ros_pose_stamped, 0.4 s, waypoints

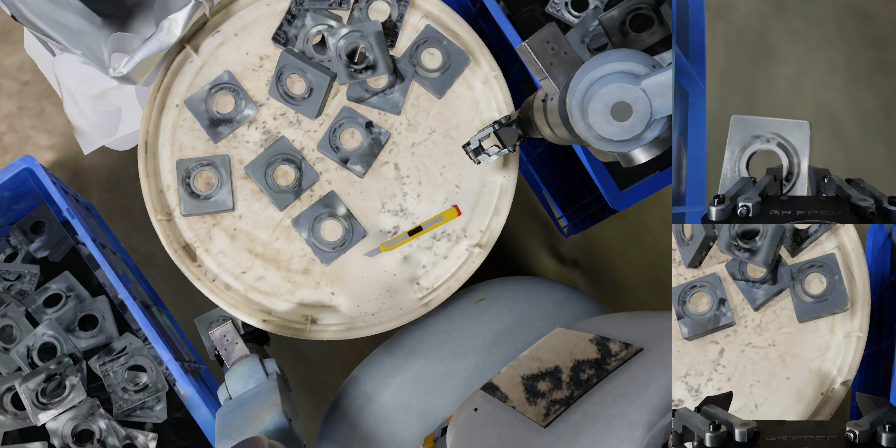R 317 -226 133, 27 5 -96, 0 -100 -5, 103. L 353 219 -318, 39 -4 -92, -13 -99 -1, 22. Camera 204 113 1165, 13 -10 -99, -60 -80 0
right_pose: {position: {x: 0.3174, y: -0.2264, z: 0.1326}, orientation: {x: -0.990, y: 0.004, z: -0.138, w: 0.026}}
right_gripper: {position: 0.1032}
left_pose: {position: {x: 0.3532, y: 0.2187, z: -0.3178}, orientation: {x: 0.978, y: -0.063, z: 0.200, w: 0.009}}
left_gripper: {position: 0.0224}

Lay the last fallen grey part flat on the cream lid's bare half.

right_pose: {position: {x: 0.3176, y: -0.2264, z: 0.1326}, orientation: {x: -0.990, y: 0.004, z: -0.137, w: 0.026}}
left_pose: {position: {x: 0.2725, y: 0.1813, z: -0.1844}, orientation: {x: 0.952, y: 0.009, z: 0.286, w: 0.109}}
left_gripper: {position: 0.0000}
